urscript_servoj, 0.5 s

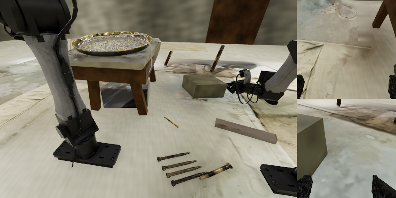R joints -12 138 71 52 -48 -10, 565 -300 53, 79 58 -18, 59 -80 -1, 68. L joints 63 91 94 -59 48 48, 274 586 312, 83 1 -56, 0 -100 -1, 94. Camera -254 80 385, 85 12 -51, 15 -99 1
servoj([-0.2024, 2.4151, 1.2451, 0.9115, -0.8311, -0.1758]) # right
rq_move(69) # right
servoj([1.1079, 1.5841, 1.6440, -1.0351, 0.8321, 0.8384]) # left
rq_move(0) # left

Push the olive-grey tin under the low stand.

servoj([-0.1318, 2.4634, 1.3365, 0.8867, -0.7710, -0.1535]) # right
